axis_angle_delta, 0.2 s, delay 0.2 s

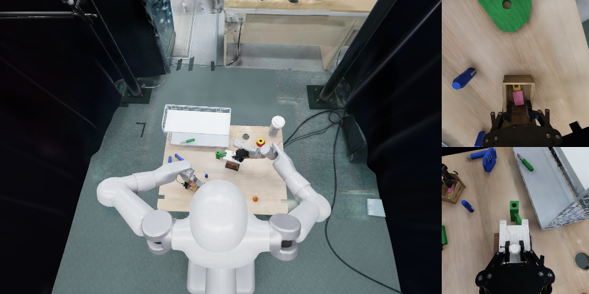R 460 -66 131, 18 69 -70, 97 -25 1, 17. L 301 199 55, -1 0 -100, -89 46 1, 26. Camera -17 -4 1415, 38 2 -92, 3 -100 -1

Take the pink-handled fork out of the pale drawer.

right position: -0.2 -0.1 -0.3; rotation: -0.40 0.83 0.39 0.4; gripper: 0.0
left position: 0.0 -0.1 -1.0; rotation: 0.12 -0.94 -0.31 0.1; gripper: 2.6
